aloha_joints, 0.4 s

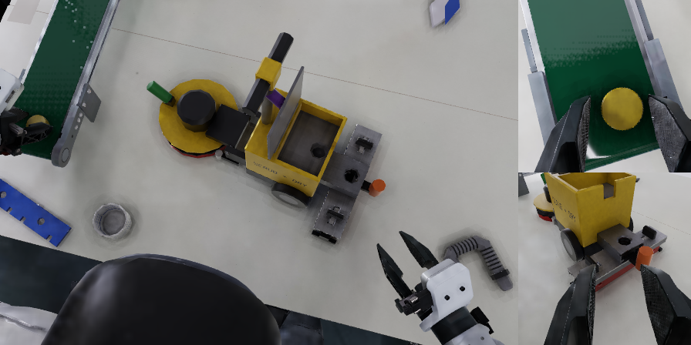R joints 28 -49 -6 -13 40 -12 41, 208 -186 127, 71 65 -27, 67 -74 0, 30. L joints -11 56 19 11 -7 51 -58, 274 353 91, 55 -16 -82, -28 -96 0, 41. Camera 83 -36 761, 27 7 -96, 24 -97 0
[-0.187, 0.982, 0.331, 0.184, -0.130, 0.886, -1.008, 0.50, 0.487, -0.864, -0.111, -0.223, 0.699, -0.214, 0.711, 0.37]

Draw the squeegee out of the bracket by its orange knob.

[-0.137, 1.041, 0.388, 0.087, -0.158, 0.967, -1.051, 0.51, 0.513, -0.859, -0.083, -0.384, 0.692, -0.047, 0.455, 0.36]
